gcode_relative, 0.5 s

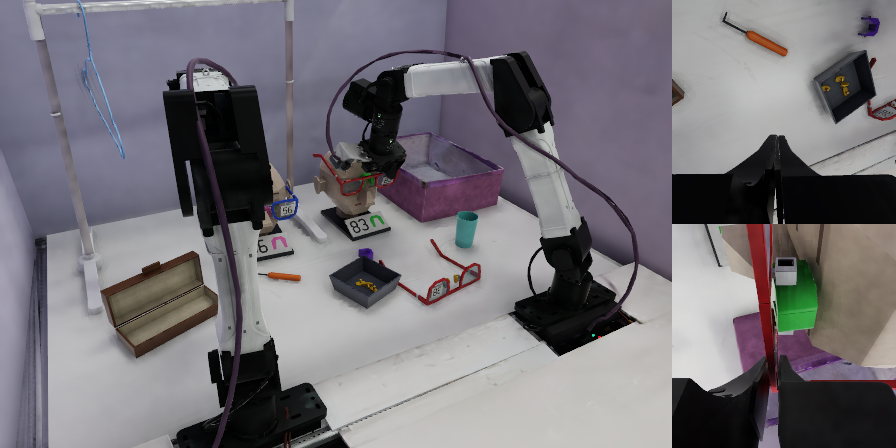R 433 -175 144, 31 -5 -95, 95 2 31, 4. L 307 192 207, 34 -40 -85, -12 -92 38, 0. Camera -466 417 610, 78 -39 -49, -45 -89 1

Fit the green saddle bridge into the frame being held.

T1 G91 G1 X3.7 Y0.1 Z-5.4 A-0.2 B2.1 C-0.1 S0.0
